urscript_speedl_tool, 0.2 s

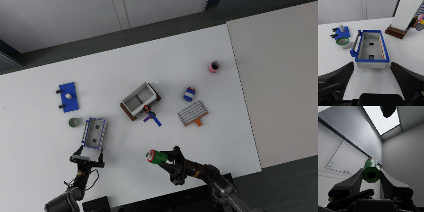R 9 1112 -33, -85 -45 29, 7 -63 -77, 45. L -331 1460 5, 17 49 85, 98 -1 -19, 99. Camera 1499, 0 99 15, 100 0 0

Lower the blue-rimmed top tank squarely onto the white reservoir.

speedl(in_tool([0.000, 0.000, 0.000, 0.00, 0.00, 0.00]), a=5) # right
rq_move(255) # right
speedl(in_tool([0.002, 0.000, 0.029, 0.00, 0.00, 0.00]), a=5) # left
rq_move(1) # left
